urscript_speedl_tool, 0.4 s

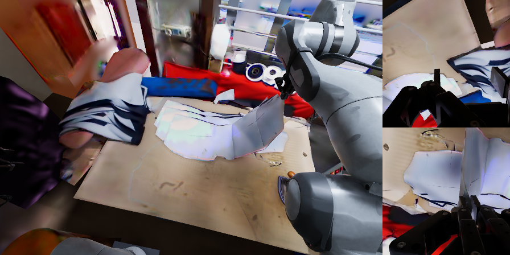R 369 536 539, 0 100 1, -100 0 -2, 9. L -551 539 264, 27 90 33, -77 0 64, 66. Camera 951, 0 81 58, 100 0 0

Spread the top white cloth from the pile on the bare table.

speedl(in_tool([0.108, 0.113, -0.207, 0.01, 0.02, -0.44]), a=5) # right
rq_move(255) # right
speedl(in_tool([0.000, 0.000, 0.000, 0.00, 0.00, 0.00]), a=5) # left
rq_move(62) # left
